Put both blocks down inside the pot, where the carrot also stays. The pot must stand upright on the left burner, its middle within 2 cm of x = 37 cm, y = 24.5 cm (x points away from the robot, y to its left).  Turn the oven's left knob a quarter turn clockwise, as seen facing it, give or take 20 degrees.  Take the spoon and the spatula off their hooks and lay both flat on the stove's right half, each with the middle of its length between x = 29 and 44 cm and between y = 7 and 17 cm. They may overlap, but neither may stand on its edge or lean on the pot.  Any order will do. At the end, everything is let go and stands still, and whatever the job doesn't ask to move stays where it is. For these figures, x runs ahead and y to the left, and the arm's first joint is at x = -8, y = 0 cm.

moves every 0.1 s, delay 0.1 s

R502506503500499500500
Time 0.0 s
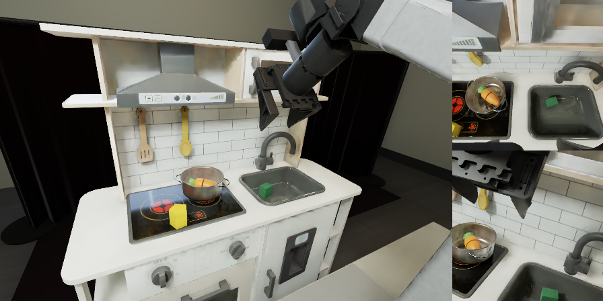C522 R530533368467567567589498545074

R504512506500498500500
R508531513500495500500
R514550518498493500500
R517568523495490499500
R517576524495486499500
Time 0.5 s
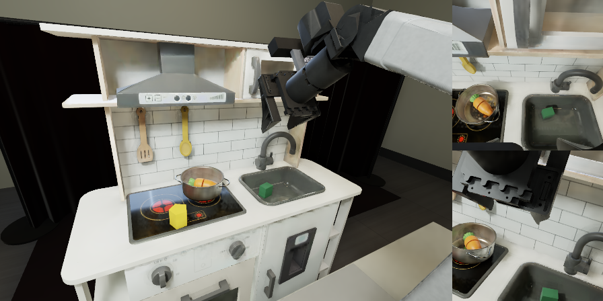C522 R533539375464560572589498546074

R516579524496484500500
R515579523496483501500
R514581523495482501500
R514586524494482501500
R513583520494483501500
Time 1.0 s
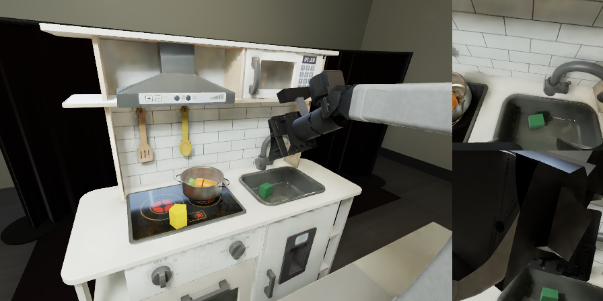C522 R543566392453557568581496559074

R511576515494484502500
R506559508495487502500
R503547503495490502500
R500533496495493502500
R500526493495495502500
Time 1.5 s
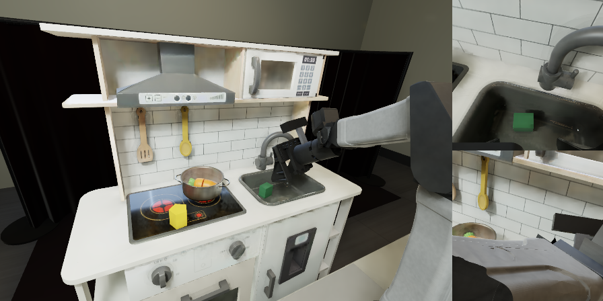C522 R546582400444556561572497569074

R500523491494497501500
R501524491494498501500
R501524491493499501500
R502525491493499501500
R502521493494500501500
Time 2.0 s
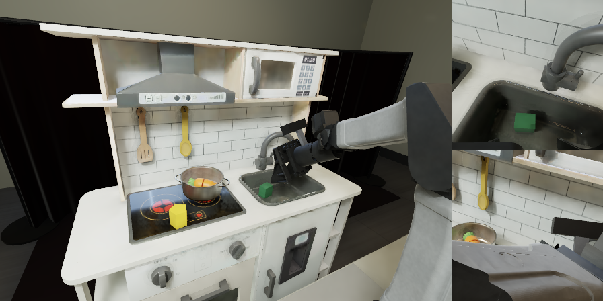C522 R546585399442557559571499571074

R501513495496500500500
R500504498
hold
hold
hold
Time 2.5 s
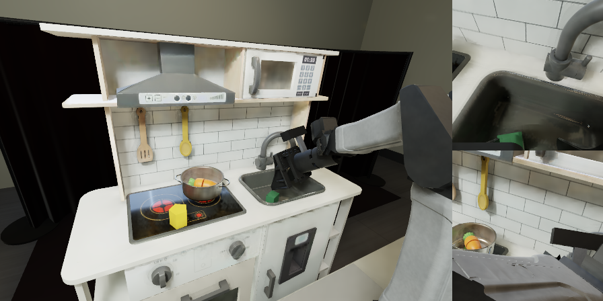C522 R546588398442558557571501571074

hold
R500499495499498499492
R501497490498496498492
R502493484499493497493
R503487483500490496495
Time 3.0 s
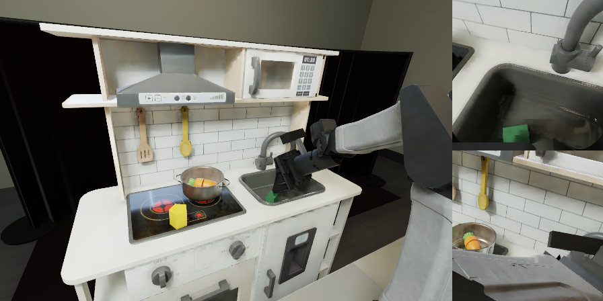C522 R546591393441564550568506573062

R503481486503490496494
R503474493507490496500
R503475499508493497500
R503478504508497497500
R503481506508499498500
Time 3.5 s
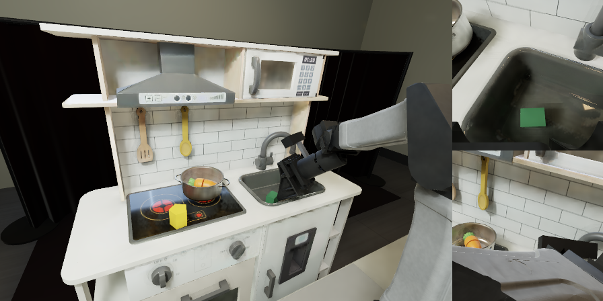C522 R547591386438567541560507579055

R503481506507500498500
R503481506506500498500
R503481506506501499500
R503483507506501499500
R502487506505501499500
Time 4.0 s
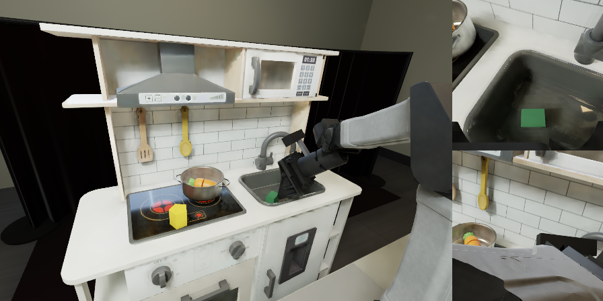C522 R547588386438566543560504580055

R502494505
R502499503
R501500502
hold
hold
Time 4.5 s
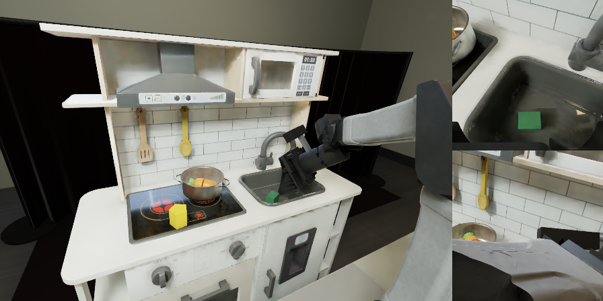C522 R547586387439565545560501580055

hold
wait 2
R498503502
R496506504
R491515507
R486524508
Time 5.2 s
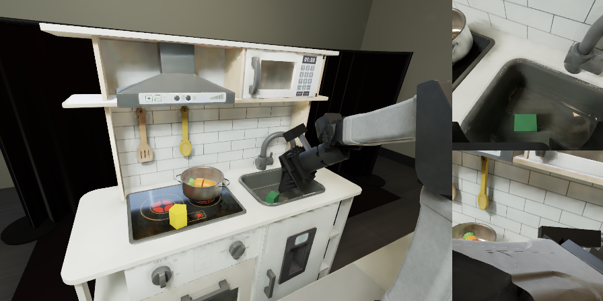C522 R548585390440563549561497579055

R484534507494499501500
R480543503491499501500
R483539500491499501500
R486534496491500501500
R491528492492500500500
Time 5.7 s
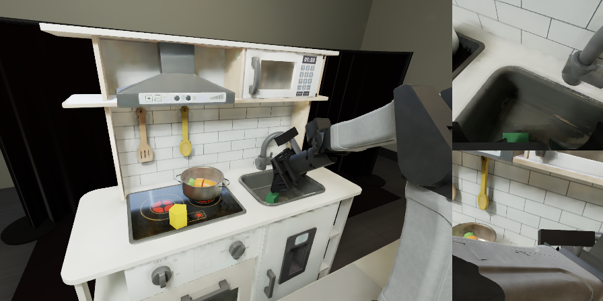C522 R543590396439562549560495580055

R493524491492500500500
R494523489492499500500
R494523489492499501500
R494523489492499501500
R494523489492499501500
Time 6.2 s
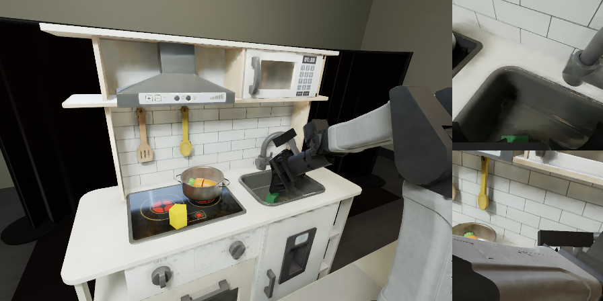C522 R543592397439563549560496580055

R494520489493499501500
R496515491495500500500
R497514491495499500500
R498514491495499500500
R499514492495499499500
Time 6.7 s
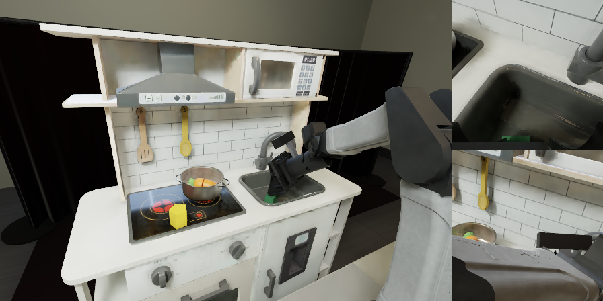C522 R542593396439563548560498580055

R499514492495500499500
R500513493496500499500
R500513493496500499500
R500513493496500498500
R501513494496500498500
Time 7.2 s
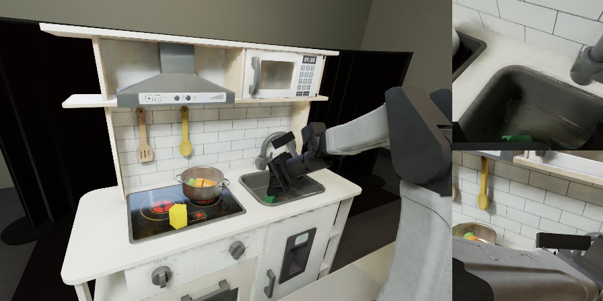C522 R541593396437562547560500580055

R502513495497500497500
R503513495497501497500
R504513496497501497500
R505513496497501497500
R508512498498502496500
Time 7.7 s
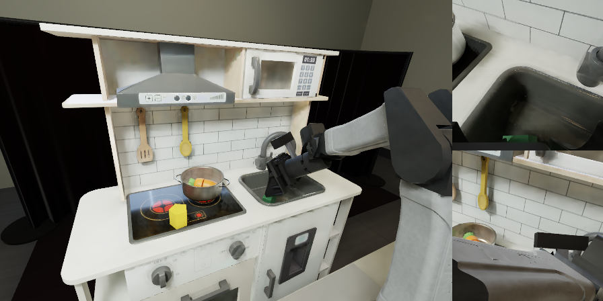C522 R539595394436563544559503581055

R509505502500502496500
R500500500500500500500
R500500500
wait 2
R501500500500498499500
R500500500500496499500
R499499501501489498500
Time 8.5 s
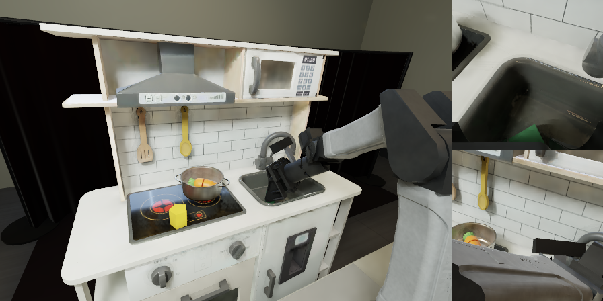C522 R539597393436564543559505581055

R499498501502483498500
R499497503504478498500
R499495504506474498500
R501494505508474498500
R504493508510475497500
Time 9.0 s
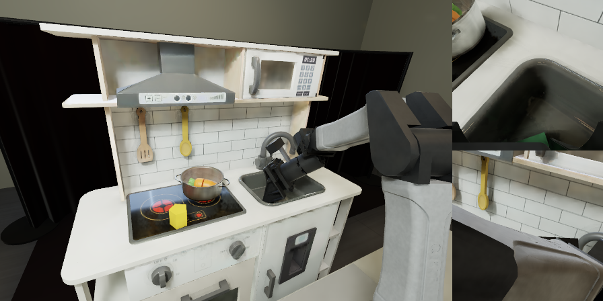C522 R535598390428566521536511593055

R509492510511481497500
R512493512512486497500
R514494513511492496500
R516495514510496496500
R517496514509499495500
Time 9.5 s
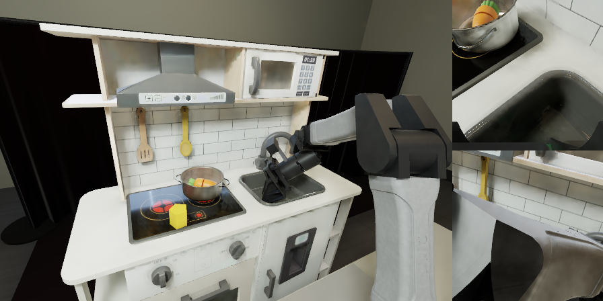C522 R533597389423564509518508598055

R517496514508500495500
R517497513507501495500
R517497513506501495500
R517497513506501495500
R517497513506501495500
R517497513507502495500
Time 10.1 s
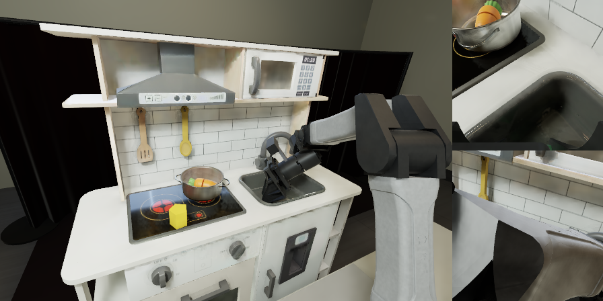C522 R533597389423564508517507598055

R516497512506502496500
R515497511505502496500
R515497511505502496500
R513497510505502496500
R511497509504502497500
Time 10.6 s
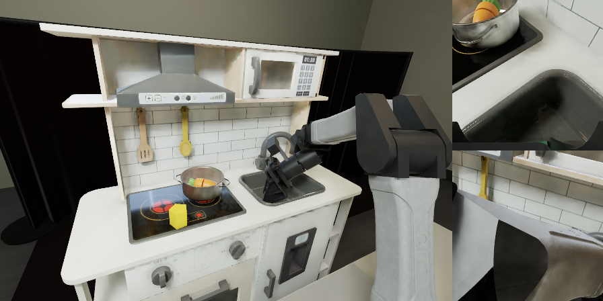C522 R535597390424565510517505598055

R509497507503501498500
R506496505
R501496502
R496497499
R494497498
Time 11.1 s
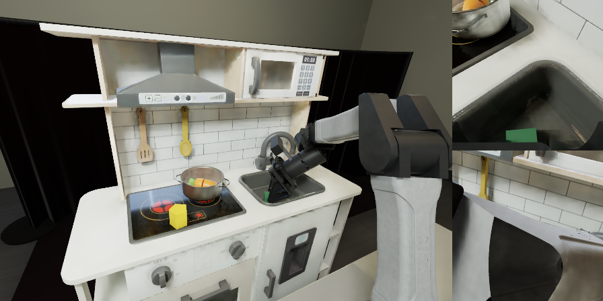C522 R538597393427567514519501598055

R494497498
R494497498
R495497499
R495497499
R495497499
R495497499
R495497499
R496498499
R497498500
R497498500
R497498500
R498498500
R498498500
R498498500
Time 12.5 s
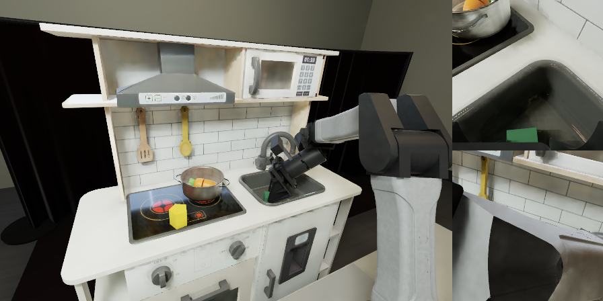C522 R538597392427567513519501598055

R498498500
hold
hold
hold
R500499501500501500472
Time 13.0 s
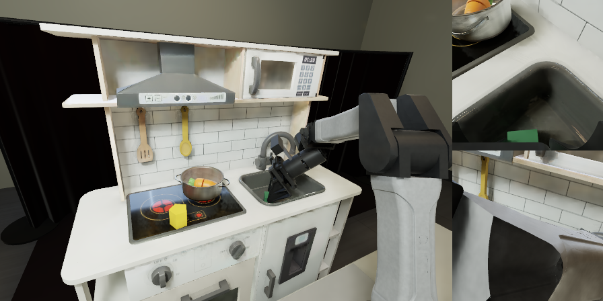C522 R538597392426566513519502598055

R500499501500501500472
R500499501501500499486
R501500501501500499493
R501500501501500499493
R501500501501500499493
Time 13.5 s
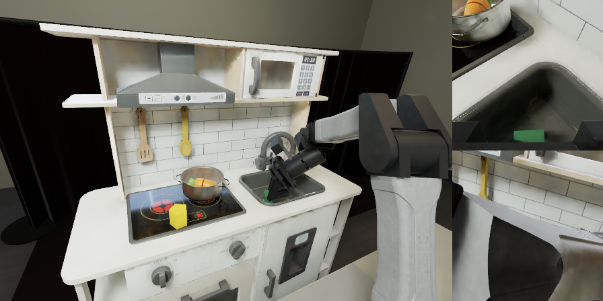C522 R538597392426566513519502598035

R501496501
R501492501
R500482502
R500474501
R500469502
R500467502
R500472501
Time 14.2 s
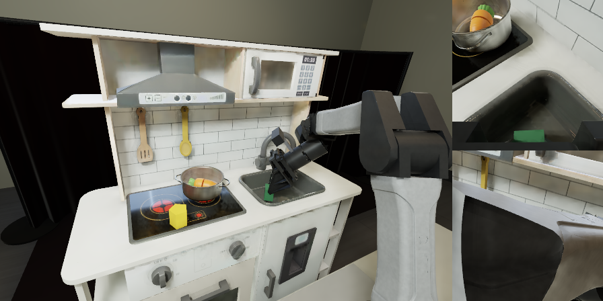C522 R538589393426566512519503598035

R500478501
R500487498
R500491498
R500493498
R500493498
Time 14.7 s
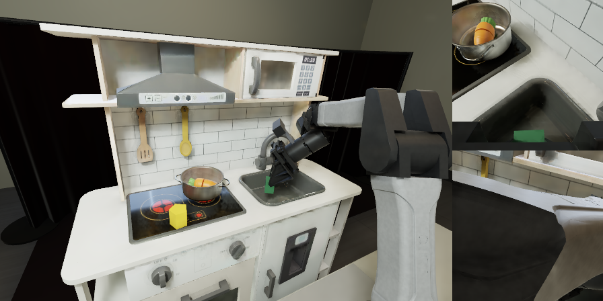C522 R538585394426566513519502598035

R500493498
R500494499
R500494499
R500495499
R501495499
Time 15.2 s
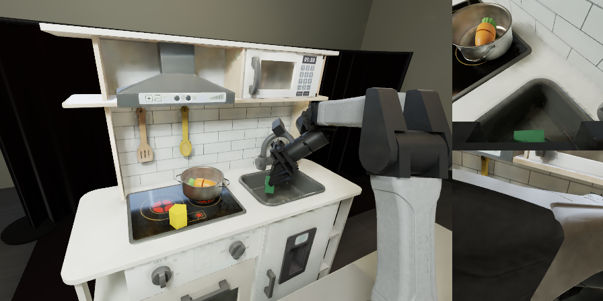C522 R538584393427567513519502598035

R501497500
R500499500
hold
hold
R498496499500503500490
R496492499501507501490
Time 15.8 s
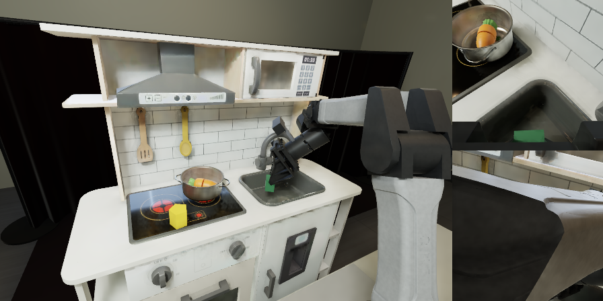C522 R538583393427567514520501598035

R489480497501515501490
R485475490499522502504
R480472484496530503500
R480472483493536504490
R479477482491540505490
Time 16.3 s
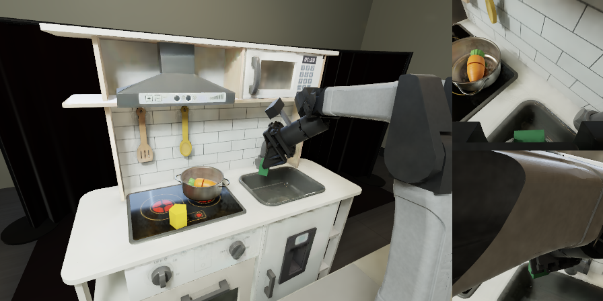C522 R530566393431561540543489590035

R479482485491542505490
R477492485491544505504
R476498488493545504500
R472508488494547504490
R469514489496548503490
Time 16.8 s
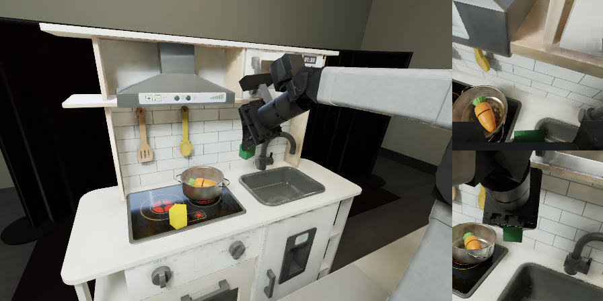C522 R513553385451558565578495563035

R463524487498549503490
R459530488500549502504
R458534492500547501500
R461532495502545501490
R473522502505538503490
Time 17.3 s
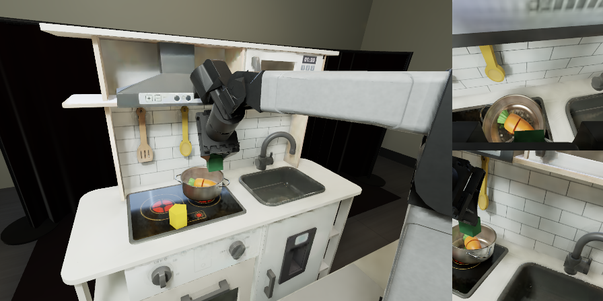C522 R492561373488561578598494520035

R480513506508530504490
R491507509507520504504
R497507510505512503500
R501510508502507500490
R500513506500504498490
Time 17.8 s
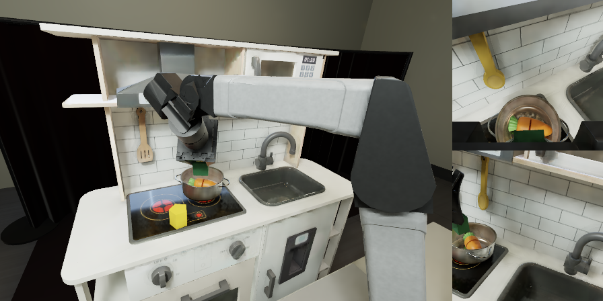C522 R488561373503555584600500496035

R499514505499502497490
R499514505499502497504
R499513503498501497500
R499509502499500498490
R499504501
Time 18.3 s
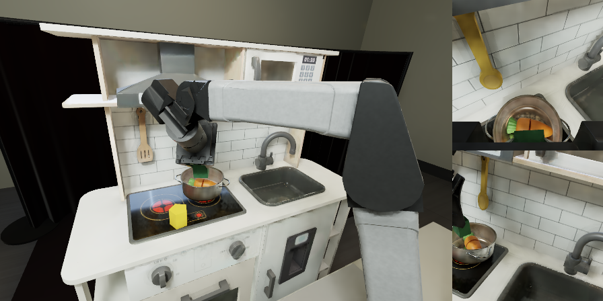C522 R487564374506555583600498494035

hold
R500500500500500500504
R500504500
R500507501500500500490
R501516500
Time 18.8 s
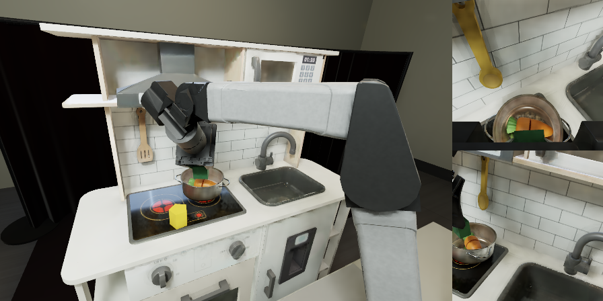C522 R487564375505554584600499494035

R503527499
R506534496498500497504
R507532496498500497500
R506524496498500498490
R506518496
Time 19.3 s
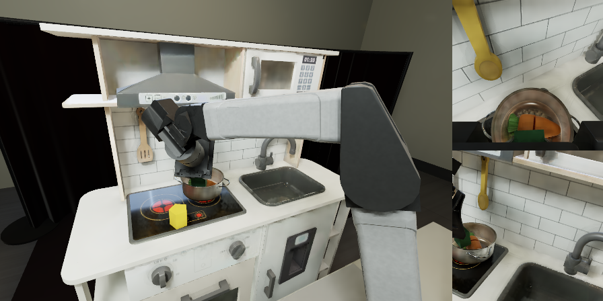C522 R486573375506554584600499494035

R506511498
R508508498499500499504
R511506501
R514505503499500499490
R517502505
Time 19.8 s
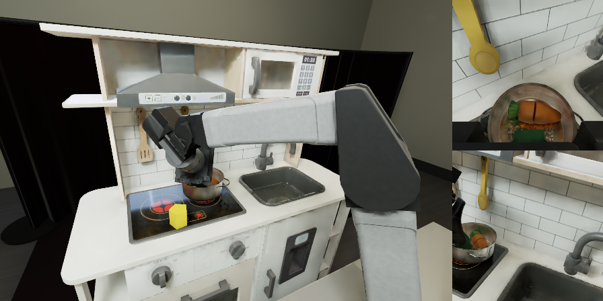C522 R486576376506554584600499494035

R520501504498499498504
R517500502
R513497500498498500490
R509497498
R507497496
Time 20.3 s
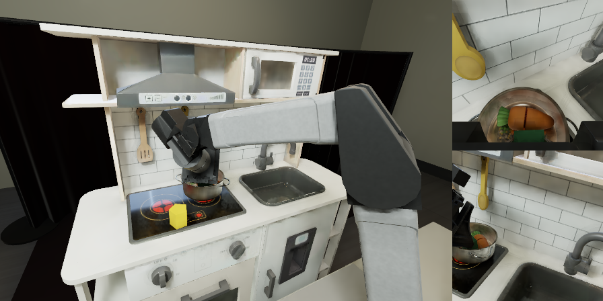C522 R490577379508554584600497492035

R506497496499498501504
R506497496
R505497497499498501490
R503498499
R501500499499499500504
